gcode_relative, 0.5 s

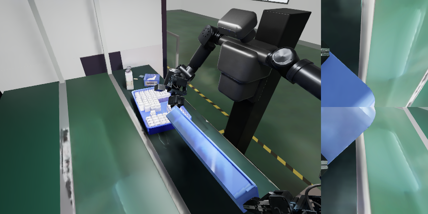R 421 43 213, 41 60 -69, 10 -78 -62, 0. L 417 517 218, 39 -61 -69, -13 -78 62, 0. Camera 786 616 801, -35 -72 -60, -90 44 0

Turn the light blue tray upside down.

T1 G91 G1 X2.2 Y0.9 Z3.3 A0.0 B-16.2 C0.0 S0.3
T2 G91 G1 X1.9 Y0.7 Z2.3 A-0.2 B-16.1 C-0.1 S0.0
